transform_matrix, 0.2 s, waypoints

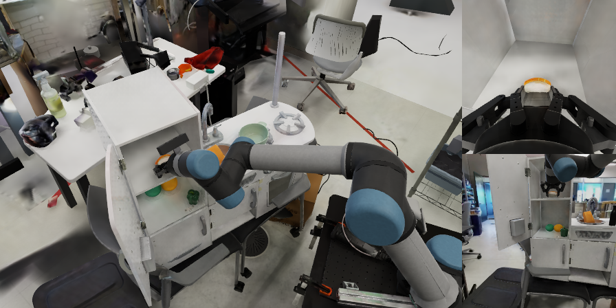R 875 92 446, 69 -31 -65, -42 -91 -1, 50. Camera 371 689 1312, 28 -62 -74, -91 -42 0
matrix: 0.592 -0.416 0.690 0.875 -0.275 -0.909 -0.312 0.092 0.758 -0.006 -0.653 0.446; gripper: 0.050

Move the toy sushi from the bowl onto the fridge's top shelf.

matrix: 0.591 -0.424 0.687 0.875 -0.280 -0.906 -0.318 0.092 0.757 -0.004 -0.654 0.443; gripper: 0.074
